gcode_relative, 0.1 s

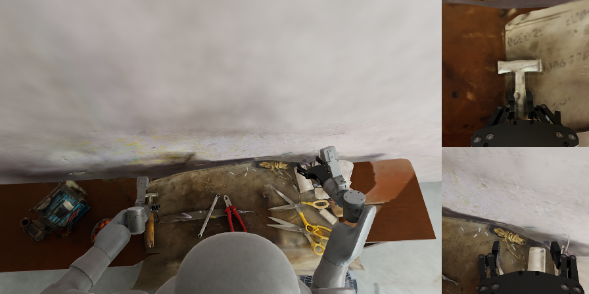R 466 -319 293, 78 24 -57, 29 -96 -1, 69. L 408 306 17, 43 1 -90, 1 -100 -1, 15. Camera 61 15 1352, 42 -2 -91, -4 -100 0

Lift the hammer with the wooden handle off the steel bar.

T2 G91 G1 X0.6 Y-0.3 Z-0.3 A0.0 B-0.5 C-0.4 S31.9
